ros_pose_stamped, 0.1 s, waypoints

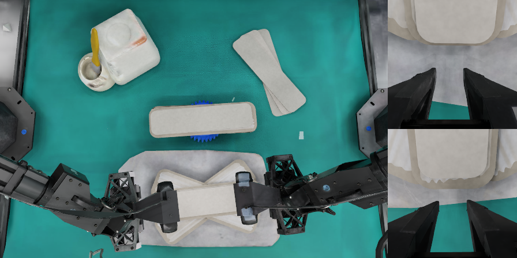R -143 -164 47, -1 16 -99, 99 11 1, 25. L -173 133 35, 5 -12 -99, -99 -12 -3, 24. Camera -153 3 811, 20 0 -98, 1 -100 0
right_pose: {position: {x: -0.1426, y: -0.1645, z: 0.0467}, orientation: {x: -0.664, y: -0.744, z: -0.056, w: 0.056}}
right_gripper: {position: 0.0254}
left_pose: {position: {x: -0.1729, y: 0.1329, z: 0.0351}, orientation: {x: 0.747, y: -0.662, z: 0.058, w: 0.031}}
left_gripper: {position: 0.0243}

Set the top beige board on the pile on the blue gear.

right_pose: {position: {x: -0.1426, y: -0.1645, z: 0.0476}, orientation: {x: -0.663, y: -0.745, z: -0.049, w: 0.054}}
right_gripper: {position: 0.0250}
left_pose: {position: {x: -0.1759, y: 0.1203, z: 0.0412}, orientation: {x: 0.750, y: -0.656, z: 0.063, w: 0.051}}
left_gripper: {position: 0.0239}
